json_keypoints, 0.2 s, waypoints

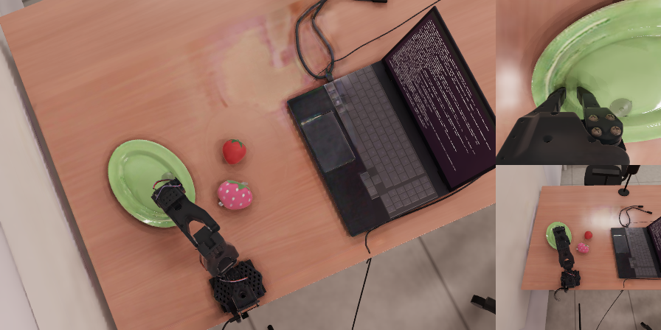R 207 52 16, 0 1 -100, 99 15 0, 11. Camera -96 15 1587, 19 -9 -98, -44 -90 0
{"arm": {"points": [207.0, 51.5, 135.9, 191.9, 49.9, 15.9, 222.2, 54.5, 15.9]}}

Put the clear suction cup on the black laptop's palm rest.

{"arm": {"points": [206.9, 51.4, 135.9, 191.6, 49.8, 15.9, 222.4, 54.5, 15.9]}}
